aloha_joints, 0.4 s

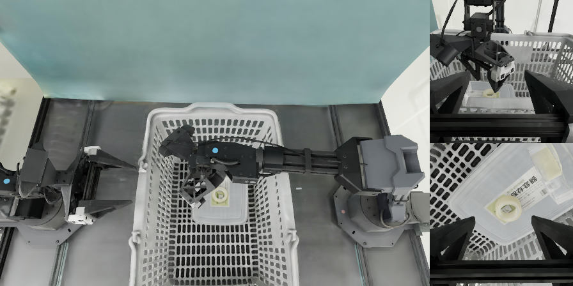R joints -5 26 -24 1 90 39, 33 6 165, -1 -5 -100, 73 -69 2, 63. L joints 0 -54 68 -2 -14 0, 0 180 296, 1 -100 -1, -100 -1 3, 64. Camera -142 8 840, 40 -2 -92, 0 -100 2
[0.005, -0.950, 1.191, -0.042, -0.236, 0.006, 1.00, -0.087, 0.462, -0.422, 0.012, 1.577, 0.679, 0.99]

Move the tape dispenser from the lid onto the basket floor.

[0.005, -0.950, 1.191, -0.042, -0.236, 0.006, 1.00, -0.165, 0.465, -0.501, 0.007, 1.617, 0.278, 0.99]
